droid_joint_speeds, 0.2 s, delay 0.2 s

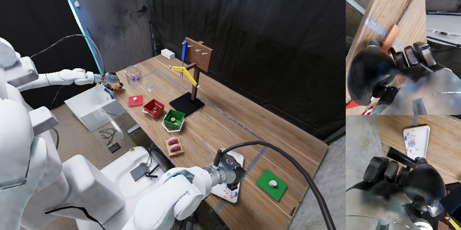R joints -101 -36 41 -137 -49 -6 43, 406 -462 191, 20 -7 -98, -91 35 -22, 22, tips -21 -145 243, -21 -179 244, -5 -142 145, 21 -138 143, 37 -147 131. L joints 104 43 -22 -116 83 -7 -13, 372 478 19, 16 40 -90, 98 1 17, 29, tips -42 148 230, -43 187 229, -20 154 132, 0 156 130, 15 166 116. Camera 142 -497 750, 40 50 -76, 77 -64 -1

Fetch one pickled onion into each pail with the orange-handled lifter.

[0.00, 0.00, 0.00, 0.00, 0.00, 0.00, 0.00, 1.00, 0.000, 0.000, 0.000, 0.000, 0.000, 0.000, 0.000, 0.000, 0.000, 0.000, 0.000, 0.000, 0.000, 0.000, 0.000, -0.02, 0.00, 0.03, 0.06, 0.02, 0.01, 0.04, 0.76, 0.000, 0.000, 0.000, 0.000, 0.000, 0.000, 0.000, 0.000, 0.000, 0.000, 0.000, 0.000, 0.000, 0.000, 0.000]
